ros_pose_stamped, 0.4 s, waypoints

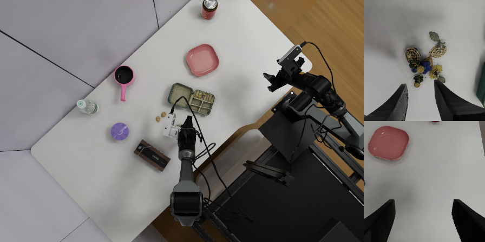R 172 -305 231, 63 0 -78, -1 -100 -1, 68. L 218 103 68, 2 -2 -100, 57 -82 2, 34. Camera 216 134 1436, 4 -5 -100, -69 -72 0
right_pose: {position: {x: 0.1723, y: -0.3052, z: 0.2306}, orientation: {x: -0.943, y: 0.005, z: -0.332, w: 0.002}}
right_gripper: {position: 0.0682}
left_pose: {position: {x: 0.2183, y: 0.1030, z: 0.0685}, orientation: {x: 0.954, y: 0.298, z: 0.007, w: 0.010}}
left_gripper: {position: 0.0337}

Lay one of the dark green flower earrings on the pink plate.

right_pose: {position: {x: 0.1723, y: -0.3052, z: 0.2304}, orientation: {x: -0.943, y: 0.001, z: -0.332, w: 0.003}}
right_gripper: {position: 0.0690}
left_pose: {position: {x: 0.2279, y: 0.1132, z: 0.0585}, orientation: {x: 0.907, y: 0.422, z: 0.000, w: 0.005}}
left_gripper: {position: 0.0341}
